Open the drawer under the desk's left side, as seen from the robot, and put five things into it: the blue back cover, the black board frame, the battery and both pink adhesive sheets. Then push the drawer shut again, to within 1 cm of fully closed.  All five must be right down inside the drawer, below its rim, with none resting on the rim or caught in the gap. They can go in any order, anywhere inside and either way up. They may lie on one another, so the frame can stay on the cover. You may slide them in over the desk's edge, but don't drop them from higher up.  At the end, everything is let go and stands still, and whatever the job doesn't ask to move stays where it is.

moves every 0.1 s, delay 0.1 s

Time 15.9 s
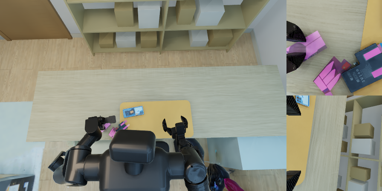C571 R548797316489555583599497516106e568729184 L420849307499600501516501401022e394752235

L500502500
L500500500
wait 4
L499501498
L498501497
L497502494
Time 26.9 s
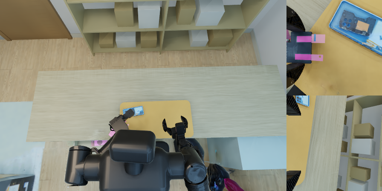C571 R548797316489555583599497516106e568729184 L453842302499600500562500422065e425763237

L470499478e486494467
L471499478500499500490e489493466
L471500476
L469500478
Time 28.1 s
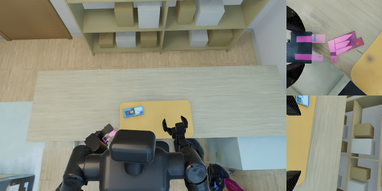C571 R548797316489555583599497516106e568729184 L418841276499600500563501423065e407747204

L469498478
L468498478
L468499478499499500490
L468500478
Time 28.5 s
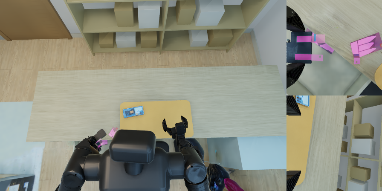C571 R548797316489555583599497516106e568729184 L407840267500600500564500423065e403739196

L467500479
L467505478500499501490
L468510478
L472518480
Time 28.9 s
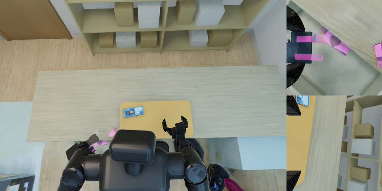C571 R548797316489555583599497516106e568729184 L397842261500600501564501423065e401735192

L477524482
L484530486
L488533491
L495535496
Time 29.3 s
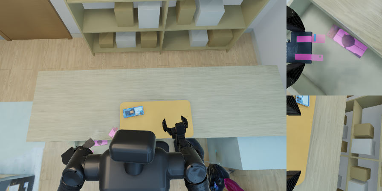C571 R548797316489555583599497516106e568729184 L390853255499600500564501423065e402735193

L499536497
L501534498
L501528498
L501523499
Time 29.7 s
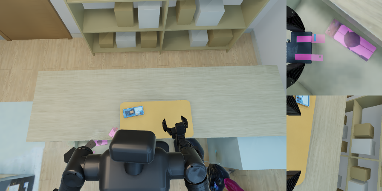C571 R548797316489555583599497516106e568729184 L389866255499600500564501423065e403741197

L502513500
L501511499
L501512499
L501512498
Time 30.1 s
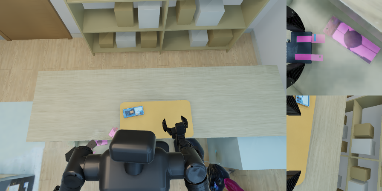C571 R548797316489555583599497516106e568729184 L389872255499600500564501423065e404744201

L502510499
L502509500
L502508499
L501508499
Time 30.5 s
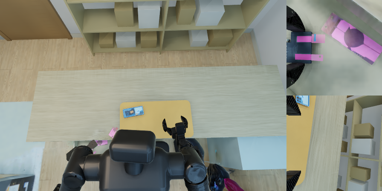C571 R548797316489555583599497516106e568729184 L389875255499600500564501423065e404746203

L501508499
L502505499
L502502499
L502501499
